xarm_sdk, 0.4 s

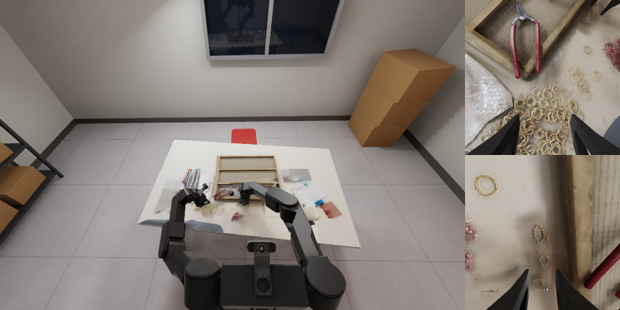R 533 35 27, 0 3 -100, 98 -19 -1, 25. L 516 282 97, 26 -55 -79, -83 -55 11, 49. Camera -122 73 1216, 68 3 -74, 1 -100 -3
right.set_servo_cartesian([533.3, 34.8, 27.2, -179.6, -1.6, 79.1])
right.set_gripper_position(210)
left.set_servo_cartesian([516.2, 281.7, 97.1, 172.1, -36.9, -51.5])
left.set_gripper_position(420)

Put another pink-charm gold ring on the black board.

right.set_servo_cartesian([537.3, 39.7, 19.4, -179.8, -1.4, 79.3])
right.set_gripper_position(221)
left.set_servo_cartesian([516.1, 282.0, 96.9, 172.1, -36.9, -51.6])
left.set_gripper_position(424)
